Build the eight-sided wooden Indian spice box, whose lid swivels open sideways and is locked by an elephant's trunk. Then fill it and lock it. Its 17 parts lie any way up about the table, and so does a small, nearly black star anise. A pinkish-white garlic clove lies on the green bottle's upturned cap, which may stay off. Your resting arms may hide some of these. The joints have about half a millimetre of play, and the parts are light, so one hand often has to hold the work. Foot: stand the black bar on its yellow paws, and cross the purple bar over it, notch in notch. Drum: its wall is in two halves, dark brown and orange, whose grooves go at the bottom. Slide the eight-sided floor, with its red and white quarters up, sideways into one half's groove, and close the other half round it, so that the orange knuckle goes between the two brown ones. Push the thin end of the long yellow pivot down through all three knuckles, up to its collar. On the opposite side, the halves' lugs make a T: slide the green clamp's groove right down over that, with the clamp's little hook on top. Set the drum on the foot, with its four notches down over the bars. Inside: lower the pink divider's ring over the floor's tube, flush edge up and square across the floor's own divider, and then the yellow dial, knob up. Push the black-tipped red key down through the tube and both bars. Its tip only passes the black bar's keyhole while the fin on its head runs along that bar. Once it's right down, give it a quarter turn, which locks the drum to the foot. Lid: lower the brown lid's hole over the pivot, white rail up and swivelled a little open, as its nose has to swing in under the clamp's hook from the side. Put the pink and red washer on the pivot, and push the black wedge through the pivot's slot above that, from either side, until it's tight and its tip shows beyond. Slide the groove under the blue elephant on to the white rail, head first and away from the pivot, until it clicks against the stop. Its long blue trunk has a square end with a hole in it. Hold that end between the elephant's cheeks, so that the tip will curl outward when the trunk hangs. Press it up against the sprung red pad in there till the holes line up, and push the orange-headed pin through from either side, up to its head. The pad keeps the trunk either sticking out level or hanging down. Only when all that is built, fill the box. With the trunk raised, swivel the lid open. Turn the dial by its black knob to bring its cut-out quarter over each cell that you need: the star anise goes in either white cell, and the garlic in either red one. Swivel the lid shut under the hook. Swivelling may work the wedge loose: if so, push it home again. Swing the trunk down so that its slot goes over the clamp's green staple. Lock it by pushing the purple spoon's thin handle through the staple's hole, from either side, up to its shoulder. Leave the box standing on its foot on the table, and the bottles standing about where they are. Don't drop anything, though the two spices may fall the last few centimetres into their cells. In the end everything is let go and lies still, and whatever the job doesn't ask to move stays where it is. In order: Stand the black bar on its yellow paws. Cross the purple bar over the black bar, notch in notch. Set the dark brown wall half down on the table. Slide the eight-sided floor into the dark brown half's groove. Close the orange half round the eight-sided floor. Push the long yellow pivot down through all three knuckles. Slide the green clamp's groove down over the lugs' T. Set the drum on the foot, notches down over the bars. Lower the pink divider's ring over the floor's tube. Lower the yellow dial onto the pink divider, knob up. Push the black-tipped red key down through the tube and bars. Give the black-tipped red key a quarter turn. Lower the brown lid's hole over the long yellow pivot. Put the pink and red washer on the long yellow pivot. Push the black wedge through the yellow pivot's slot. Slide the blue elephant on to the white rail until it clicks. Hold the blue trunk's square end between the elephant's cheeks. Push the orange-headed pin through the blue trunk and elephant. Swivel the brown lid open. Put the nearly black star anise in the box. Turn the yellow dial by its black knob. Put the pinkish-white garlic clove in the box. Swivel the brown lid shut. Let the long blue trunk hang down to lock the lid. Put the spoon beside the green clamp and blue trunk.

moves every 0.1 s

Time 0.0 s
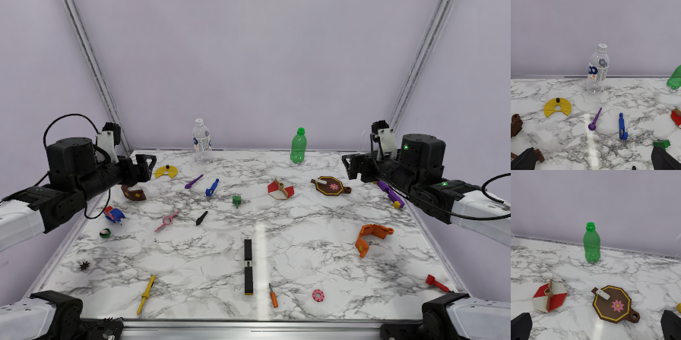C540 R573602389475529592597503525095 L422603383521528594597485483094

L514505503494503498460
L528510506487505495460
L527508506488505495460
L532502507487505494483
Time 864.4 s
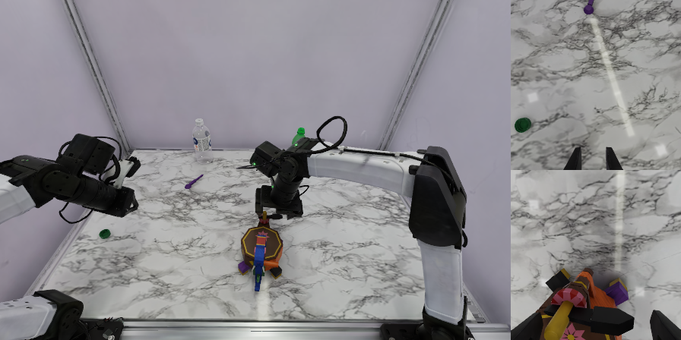C540 R514640366484597518599516501078 L422622358514584552596501473023

L513502533503505498505
L516501540504507497500
L518496545507508495500
L520490551510509494500
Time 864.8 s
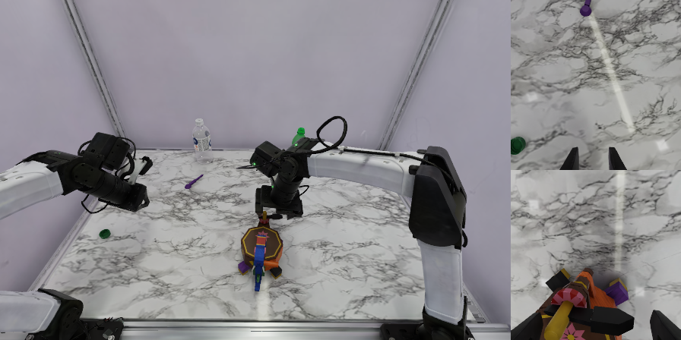C540 R514640366484597518599516501078 L424628368515586548595501470025

L518488541509508495500
L518492541509508495500
L517495542509508495500
L517498549509509495500
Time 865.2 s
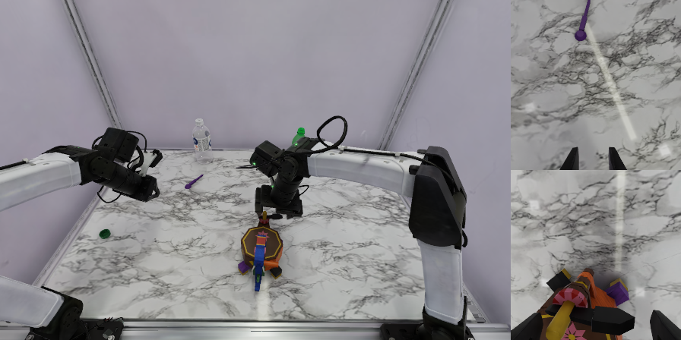C540 R514639366484597518599516501078 L428631379519584551594500465025

L515497540508507495500
L515497540509508495500
L515497541510508495500
L515501548510509495500
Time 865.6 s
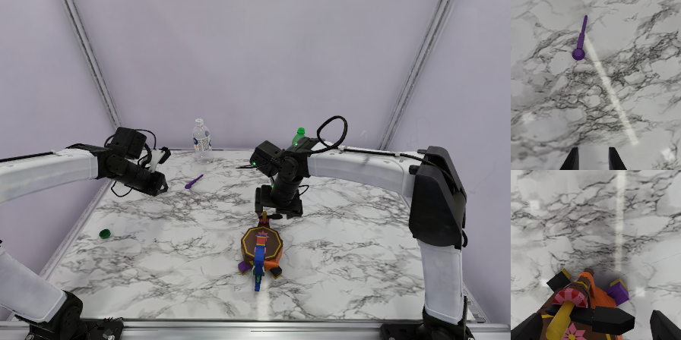C540 R514639366484597518599516501078 L430635389523582552592499460025

L513500539509508496500
L512501538509508496500
L512501540510509495500
L513505547511509495500
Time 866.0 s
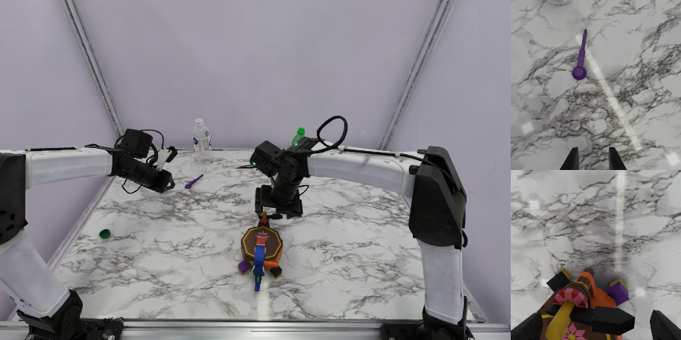C540 R514639366484597518599516501078 L432641399527580553590499456025

L511503538509508496500
L510506535509509496500
L510503536510509495500
L509505539511509495500
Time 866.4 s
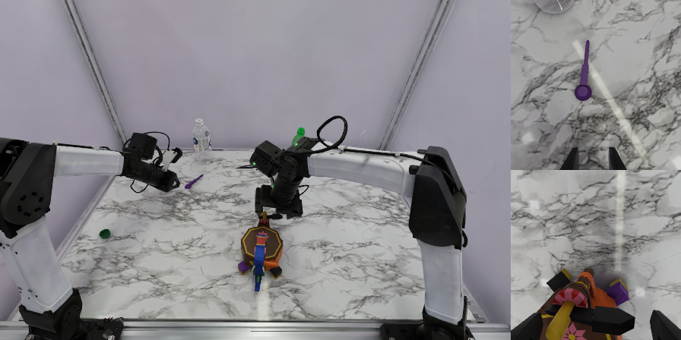C540 R514639366484597518599516501078 L432648407531578555587499451025

L508507535510508496500
L510504529509507496500
L511498526509507496500
L511495524509506496500
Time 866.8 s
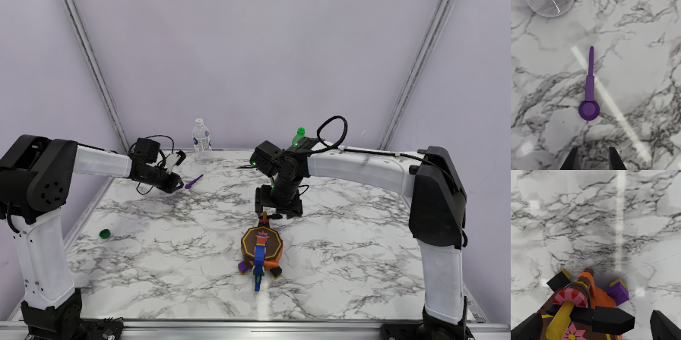C540 R514639366484597518599516501078 L433655413534576556585500448025

L509494521508505497500
L508494518506505497500
L507494517506504497500
L507494516505504497500
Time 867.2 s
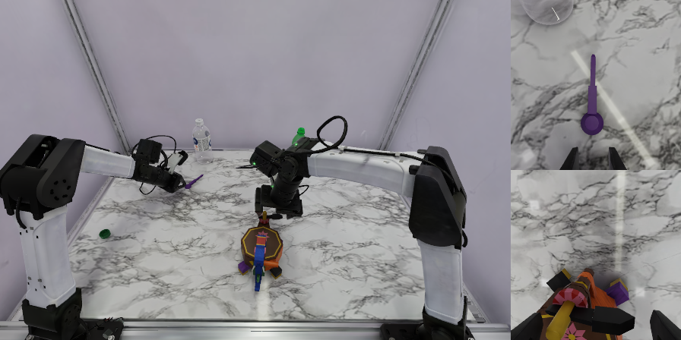C540 R514639366484597518599516501078 L434656416535574557585501447025

L507496515505504497500
L507495514505504497500
L506493512505504497500
L506491510504503497500
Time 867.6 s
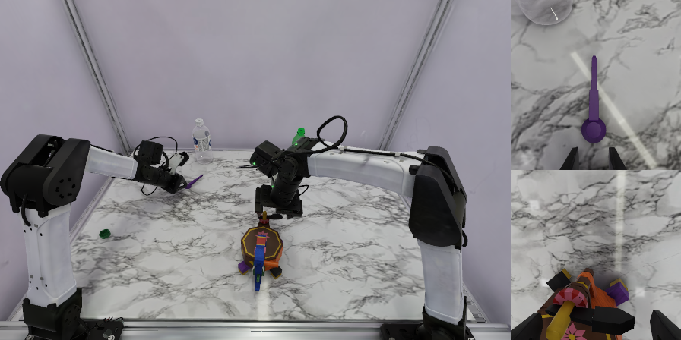C540 R514639366484597518599516501078 L434658418536574557584501446025

L505489510504503498500
L505489509504503498500
L505490509504503498500
L505491507503503498500
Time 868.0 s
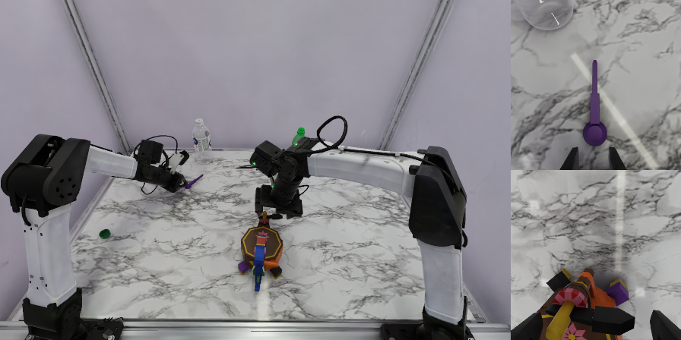C540 R514639366484597518599516501078 L435657419537573558584501445025

L504492507503502498500
L503494504502502498500
L502498502
hold
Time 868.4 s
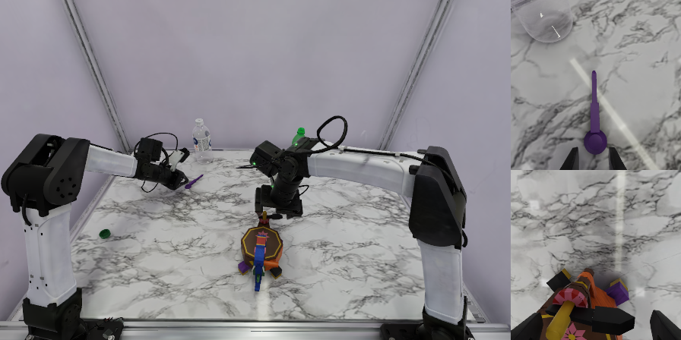C540 R514639366484597518599516501078 L436656420539571559583501444025

hold
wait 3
L504505504
L507511507500499501500
L509514510
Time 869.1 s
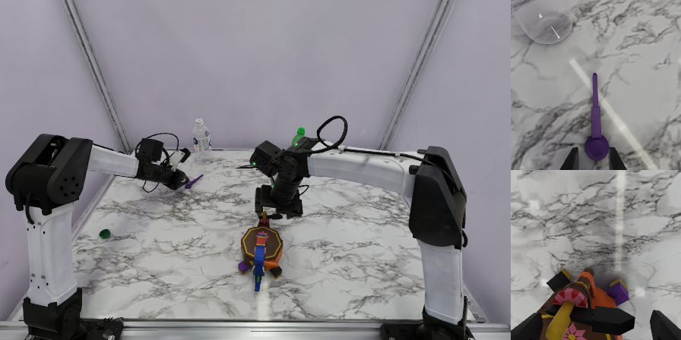C540 R514639366484597518599516501078 L436657422540571559582501443025

L510514507
L510511506
L509507506
L509505506
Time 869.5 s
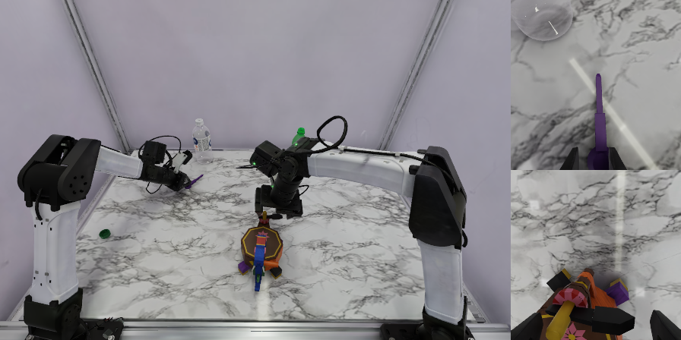C540 R514639366484597518599516501078 L437661424540571559582501443025

L509506505
L509507504
L508508504
L507507503
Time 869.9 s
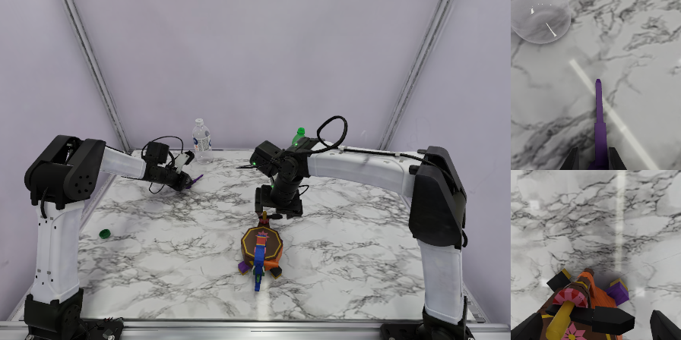C540 R514639366484597518599516501078 L438663426540571559582501443025

L506504501
L505502500
L506500500
L506500500
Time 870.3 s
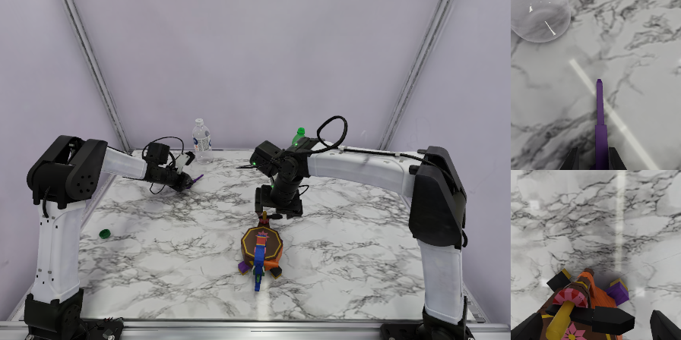C540 R514639366484597518599516501078 L438663426539571559582501443025

L506501500
L505501499
L502502499
hold
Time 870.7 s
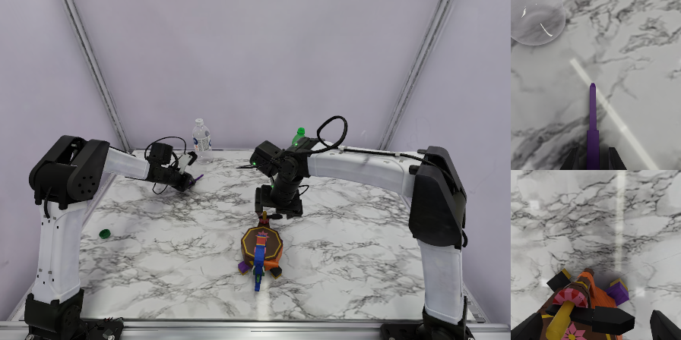C540 R514639366484597518599516501078 L440663426538571559583502444025

L498501500
hold
hold
L500501499499500500475
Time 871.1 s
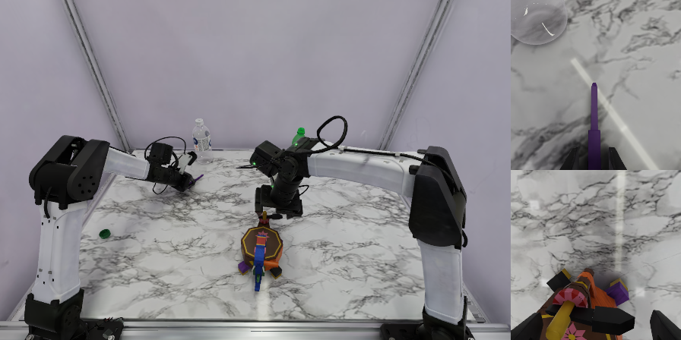C540 R514639366484597518599516501078 L440663426538571559583502445019

L500501499499500500475
L500501499499500500488
L500501499499500500493
L500501499499500500492
L500501499499500500492
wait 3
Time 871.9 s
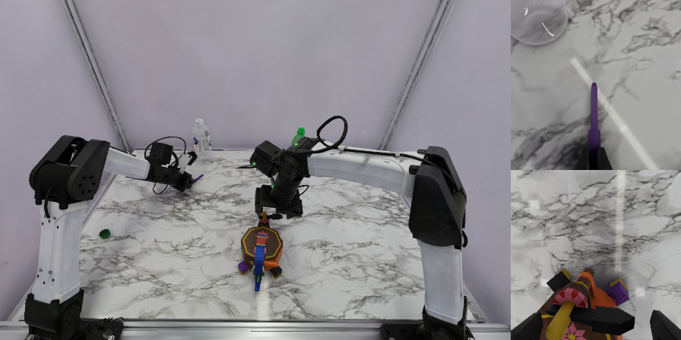C540 R514639366484597518599516501078 L440663426538571559583502445009

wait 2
R500495498 L505487495500502500492
R500490496 L510473491500503500492
R501490496 L510471491500503500492
R501487494 L518466483501506499492
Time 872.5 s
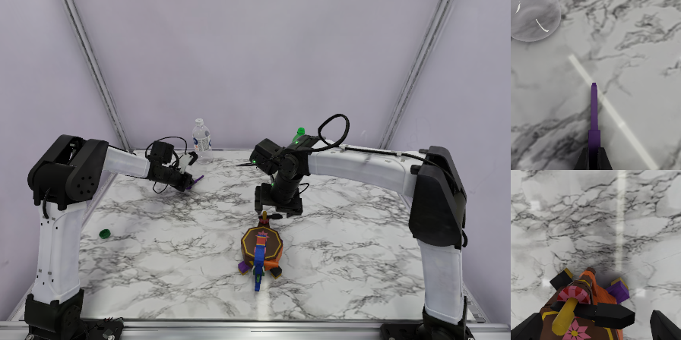C540 R514638366484597518599516501078 L441662424538573556583500444009

R502484491501499499500 L526460479504509497492
R502480489 L531458474506511496492
R503482491 L526465476505510496492
R501478482504498499500 L525472471503511496492
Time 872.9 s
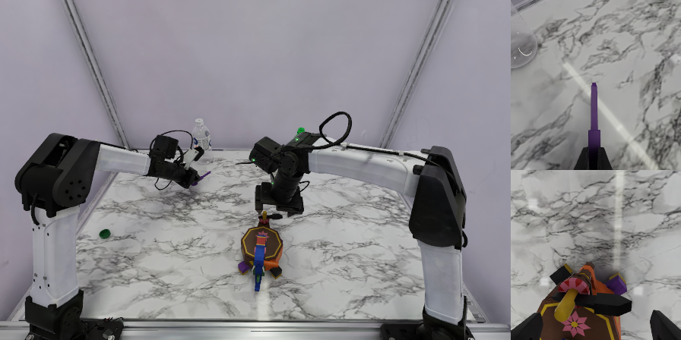C540 R514636365485597517599515502078 L450653420544570556578501437009

R498474474506496498500 L525477468502511497492
R496469467509495497500 L528478461502513497492
R498473472507496498500 L522478467503511497492
R501474471509497498500 L524475466504512496492
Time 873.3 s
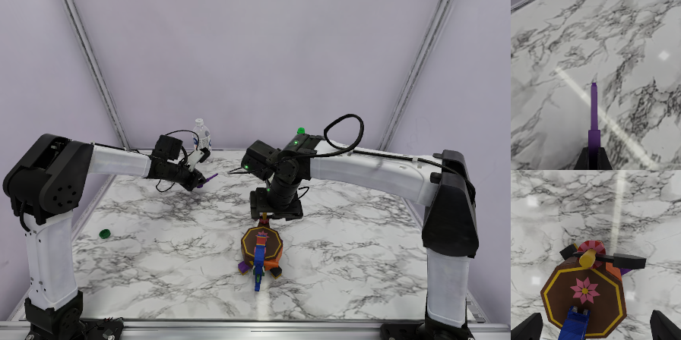C540 R511630356486597522599512511078 L457648412550569552572499431009

R503475470510497497500 L523476464504513496492
R504474464512496496500 L525476459503514496492
R505480468510497496500 L520478467504512496492
R508488467510497496500 L521478464504513496492
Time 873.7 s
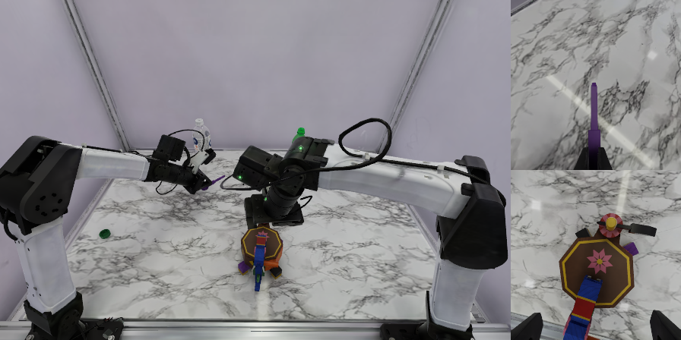C540 R508622345484594530598510520078 L463643403557567548566499425009

R511495467511497496500 L520480460503513496492
R512499463513496495500 L522480455503514496492
R508497470512497497500 L517481463503512496492
R506500472513497500500 L517481461503513496492
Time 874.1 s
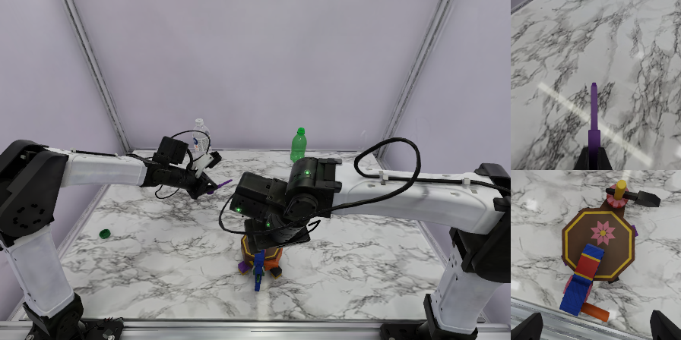C540 R510622333486592537596503529078 L470638394563564543557498418009

R507506476514497502500 L515483458503513496492
R510511472516496502500 L516485452502515496492
R505506477513497503500 L512486460503512496492
R504510479513497505500 L513485458503514496492
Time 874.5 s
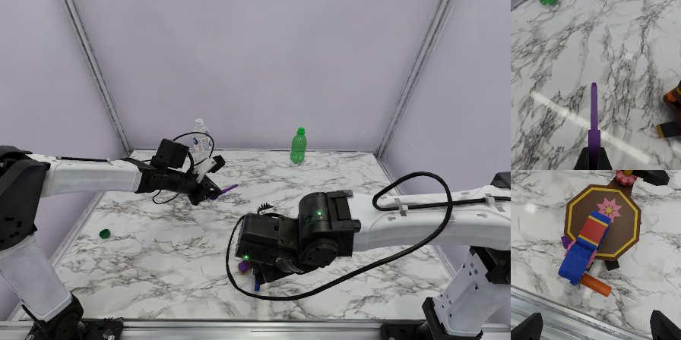C540 R512626323483588545593499537078 L475635383569562537549498413009

R506517483513498506500 L511487456503514496492
R512526480514497506500 L512487450503515496492
R508519483512497506500 L509488458502513496492
R507518485512497508500 L509489456502514496492
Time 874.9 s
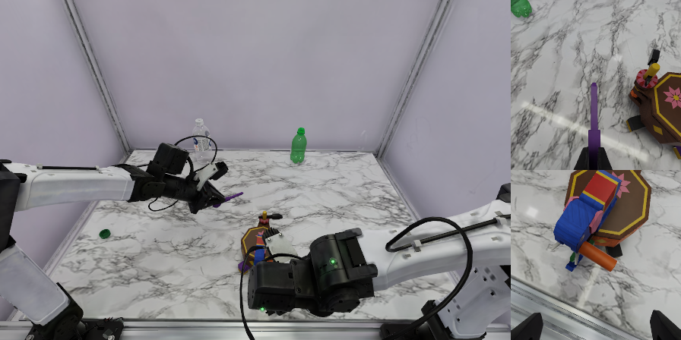C540 R515634316479583552590496543078 L479631372575559531539499408009

R509519488512498510500 L507492455502514496492
R516526486513497510500 L506494447501515496492
R513520488510498508500 L504494456501513496492
R513518490510498510500 L504494454502514496492
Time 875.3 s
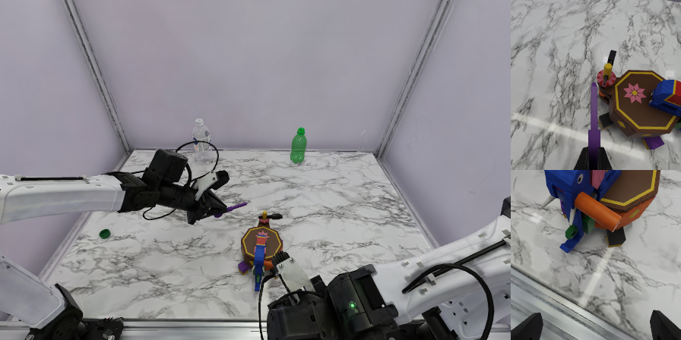C540 R520642310473578557587495548078 L481628361579557523529498404009

R514516493510498511500 L501498453502515497492
R522522493511497511500 L500502446502517498492
R517516494509498509500 L500500456502514498492
R508506499506500509500 L498505456501515499492
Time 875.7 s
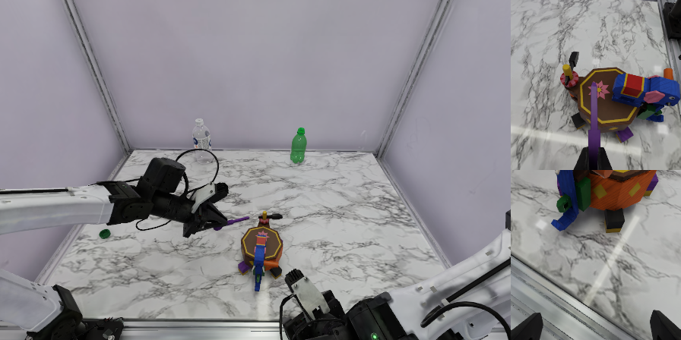C540 R525649307466573560585495553078 L483628349582555514517500401009

R500498503504502508500 L495511455501515501492
R501496505504503506500 L493518448501518503492
R504498505504503504500 L493514456501515503492
R506499506503503503500 L492521463501515506492
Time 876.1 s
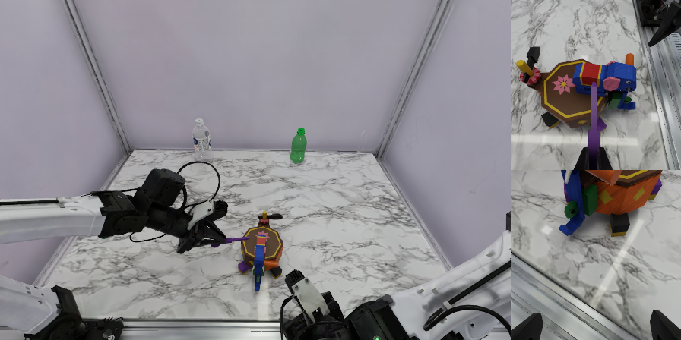C540 R524648306463570561585499553078 L482630338582558504504501400009

R506500506503502502500 L489531469501514509492
R506500505503502502500 L487538471501514511492
R504500503 L492543475500511511492
R502500501 L498541480500509509492
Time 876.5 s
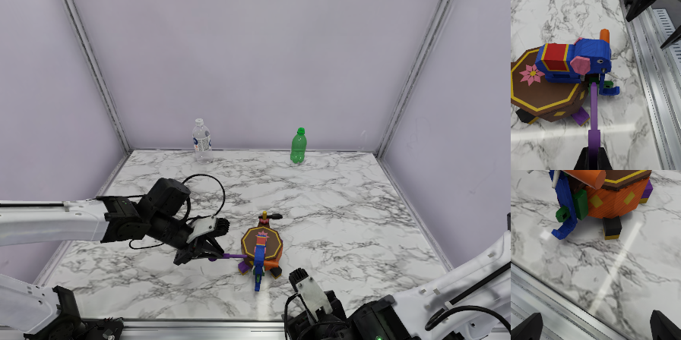C540 R526648308463568563586499551078 L481638331576564496494501400009

L502537486501506507492
L501527492502504504492
L502520496503503501492
L502517498503502500492
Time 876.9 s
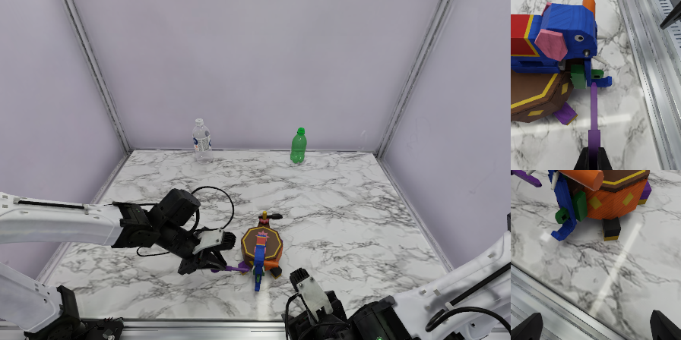C540 R526648308463568564586499551078 L483645329573568493491499400009

L501517498503502499492
L500518497
L499515497
L502512497
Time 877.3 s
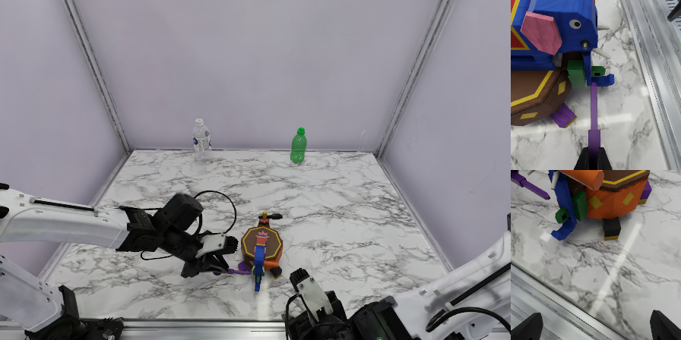C540 R526648308463568564586499551078 L484649329573568493490500401009

L503511496
L504511496
L501510497
L499508497
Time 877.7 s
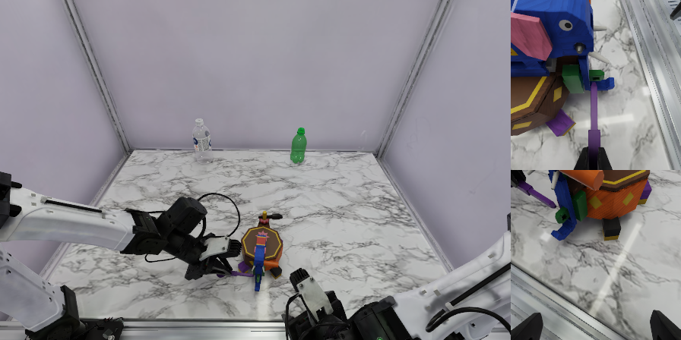C540 R526648308463568564586499551078 L486650329573568493489502401009

L497506497
L496506497
L496506497
L495506496
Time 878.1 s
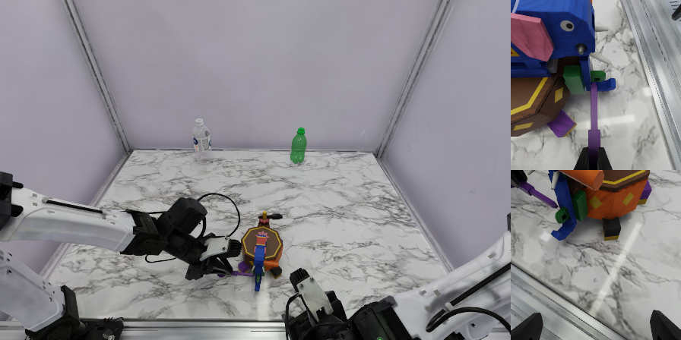C540 R526648308463568564586499551078 L486651329573568493489502401009

L496505497
L498503498
hold
hold
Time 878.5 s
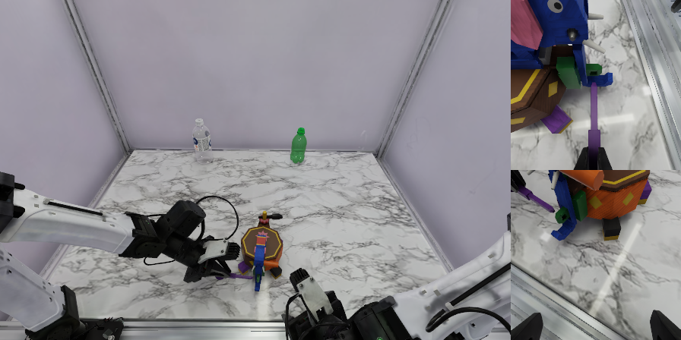C540 R526648308463568564586499551078 L485652328573568493489502401009

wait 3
L500499500
L501499499
L502499500499500501492
L503498500
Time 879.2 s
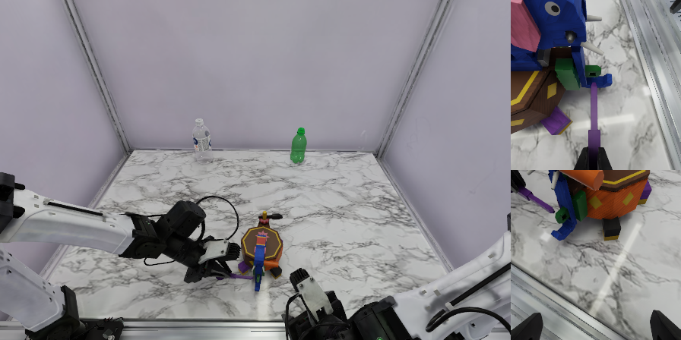C540 R526648308463568564586499551078 L485652328573568493488502401009

L504498500
L505498500
L505498501
L506497502499499502492
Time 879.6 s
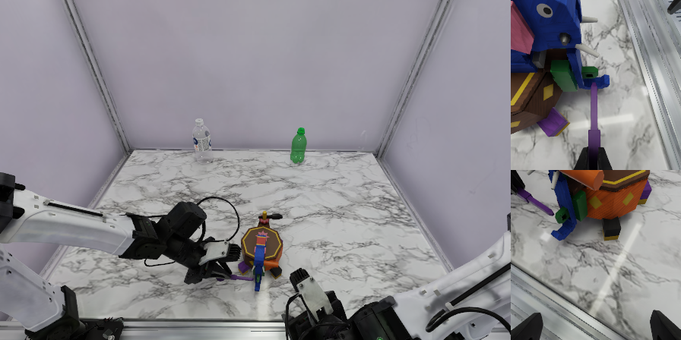C540 R526648308463568564586499551078 L485652327573568493488502401009

L505497503
L505497503
L505496504
L505496504
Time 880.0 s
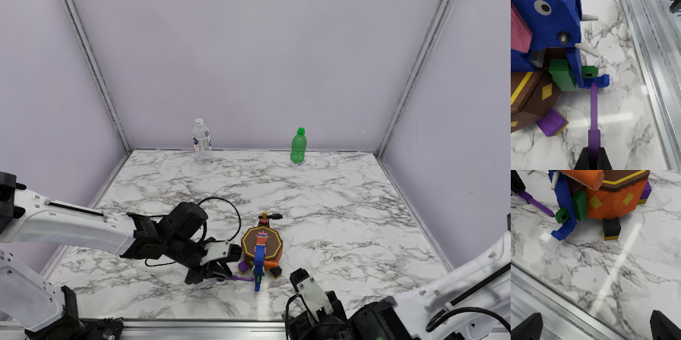C540 R526648308463568564586499551078 L486652327572569493489501401009

L505496504
L503498502
hold
hold
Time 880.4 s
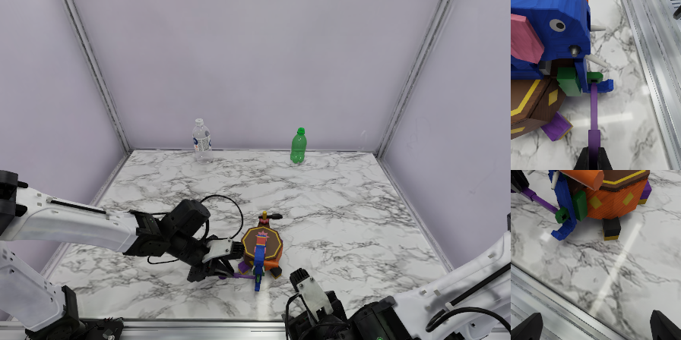C540 R526648308463568564586499551078 L487652328572569493489501401009

hold
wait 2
L502499500
L503499500
L505499500
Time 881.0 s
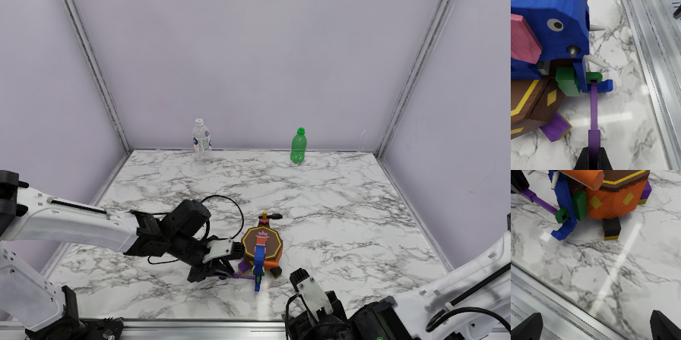C540 R526648308463568564586499551078 L487652328571570492489500401009

L505499500
L505499500
L505499500
L504499501
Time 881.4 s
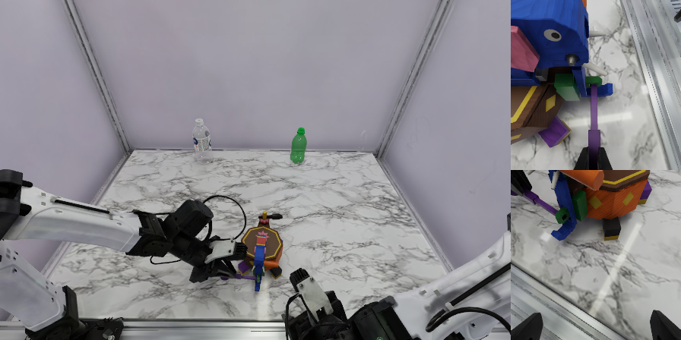C540 R526648308463568564586499551078 L488652327571570492489500401009

L503499501
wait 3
L506499500
L510499499
L513499499
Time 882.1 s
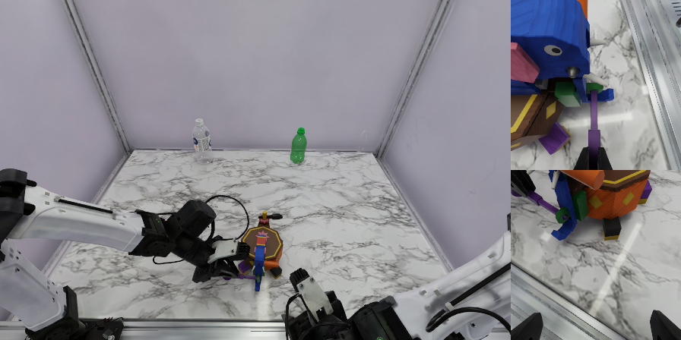C540 R526648308463568564586499551078 L490652327571570492489500401009

L513499499
L513499499
L513499499499500499492
L509499499
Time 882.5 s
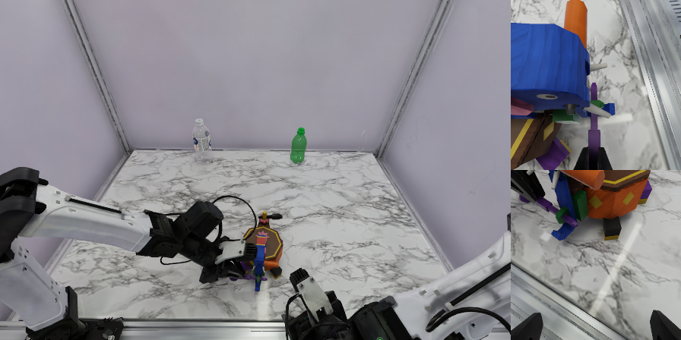C540 R526648308463568564586499551078 L495652327571570492489500401009

L508499499
L508499499
L509499499
L508499499
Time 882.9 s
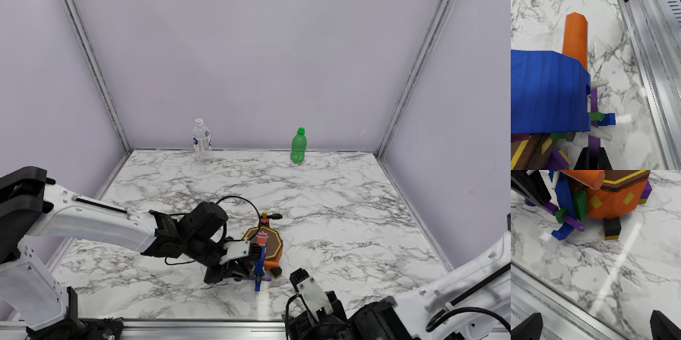C540 R526648308463568564586499551078 L497652327572569492489500401009

L506499500
L504499500
L504499500
L503499500
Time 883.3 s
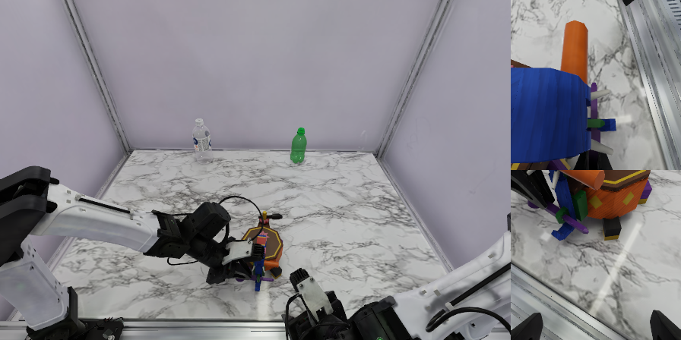C540 R526648308463568564586499551078 L498652327572569492489500401009

L502499500
hold
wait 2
L501499500500500499518
L501499500500500499518
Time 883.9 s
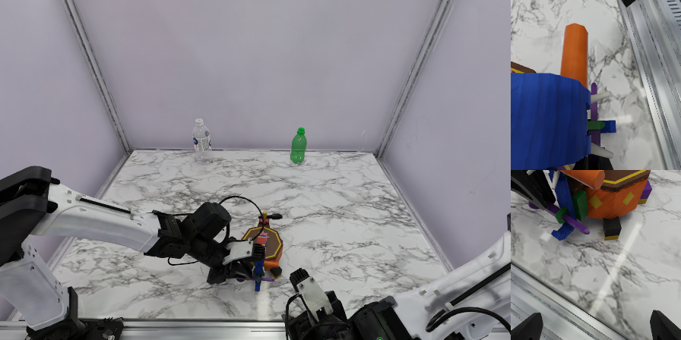C540 R526648308463568564586499551078 L499652327572569492489500401017

L501499500500500499516
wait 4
L499500500
L494496501
L489492503
L483486503500500500500
L477480501
